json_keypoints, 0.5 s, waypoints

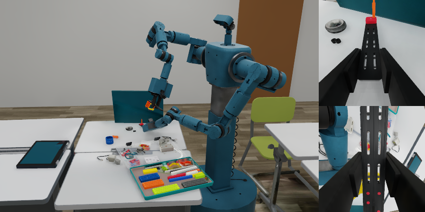R 476 10 257, 41 23 -88, 87 21 45, 24. L 462 -173 28, 13 -83 -54, -99 -16 0, 24. Camera 1036 1614 876, -32 -88 -34, -94 34 0
{"right": {"points": [427.4, -17.9, 363.2, 457.1, 5.2, 247.2, 494.9, 14.6, 267.0]}, "left": {"points": [445.8, -72.6, 92.5, 440.1, -176.0, 28.1, 483.2, -169.1, 27.9]}}

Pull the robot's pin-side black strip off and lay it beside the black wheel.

{"right": {"points": [427.3, -17.9, 363.1, 467.4, 7.8, 252.5, 484.7, 12.1, 261.6]}, "left": {"points": [446.3, -72.7, 84.6, 433.6, -177.4, 20.2, 491.8, -167.9, 20.3]}}
